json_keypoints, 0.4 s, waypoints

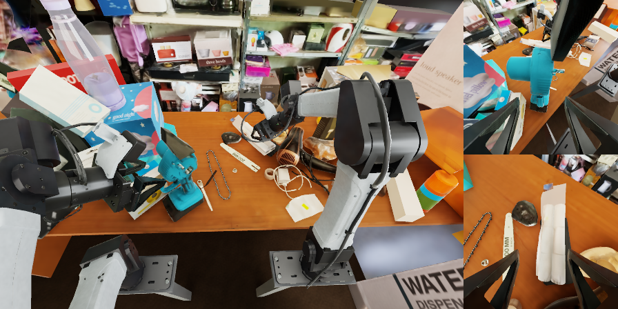R 448 -147 92, 45 42 -79, 65 -76 -3, 76. L 154 161 237, 59 -55 -59, -68 -73 0, 71. Camera -79 0 573, 65 -5 -76, -4 -100 3
{"right": {"points": [394.0, -196.7, 186.4, 416.7, -110.5, 92.9, 479.3, -182.9, 90.4]}, "left": {"points": [82.9, 227.3, 308.0, 123.0, 127.9, 237.3, 184.8, 195.0, 237.0]}}

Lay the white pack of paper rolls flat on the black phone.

{"right": {"points": [391.5, -199.5, 194.5, 415.4, -113.1, 101.4, 478.1, -185.6, 99.6]}, "left": {"points": [82.8, 227.3, 307.9, 122.8, 127.9, 237.2, 184.5, 194.8, 236.7]}}
